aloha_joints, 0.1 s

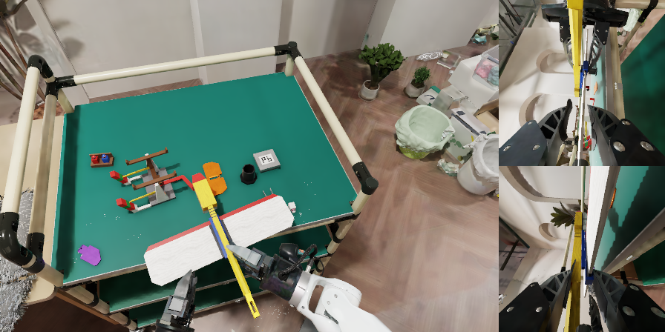R joints -94 -68 67 -86 98 25 22, 447 -16 72, 67 74 4, 7 0 -100, 33. L joints 49 -43 21 -95 11 31 63, 405 82 65, 89 -45 7, 4 -8 -100, 27. Camera 183 14 767, 56 -15 -82, -24 -97 1
[0.853, -0.753, 0.363, -1.655, 0.196, 0.536, 1.100, 0.31, -1.645, -1.184, 1.168, -1.501, 1.702, 0.436, 0.377, 0.38]

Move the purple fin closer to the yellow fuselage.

[0.942, -0.676, 0.257, -1.692, 0.024, 0.341, 1.233, 0.41, -1.796, -1.087, 1.221, -1.614, 1.715, 0.415, 0.397, 0.00]
